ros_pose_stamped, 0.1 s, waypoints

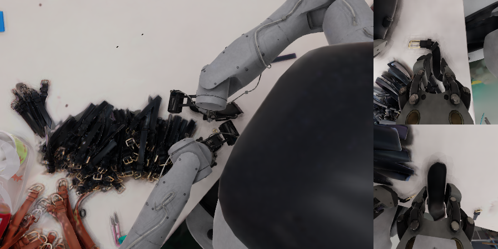R 268 -145 19, -1 0 -100, 49 -87 0, 45. L 176 -40 15, -13 -32 -94, -92 38 0, 19. Camera 206 51 931, 9 -12 -99, -79 -61 0
right_pose: {position: {x: 0.2684, y: -0.1446, z: 0.0192}, orientation: {x: -0.967, y: -0.254, z: 0.004, w: 0.000}}
right_gripper: {position: 0.0445}
left_pose: {position: {x: 0.1759, y: -0.0399, z: 0.0147}, orientation: {x: 0.547, y: -0.819, z: 0.097, w: 0.143}}
left_gripper: {position: 0.0192}

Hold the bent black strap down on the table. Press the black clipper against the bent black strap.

right_pose: {position: {x: 0.2684, y: -0.1429, z: 0.0357}, orientation: {x: -0.967, y: -0.254, z: 0.002, w: 0.000}}
right_gripper: {position: 0.0000}
left_pose: {position: {x: 0.1713, y: -0.0473, z: 0.0146}, orientation: {x: 0.547, y: -0.819, z: 0.097, w: 0.143}}
left_gripper: {position: 0.0000}
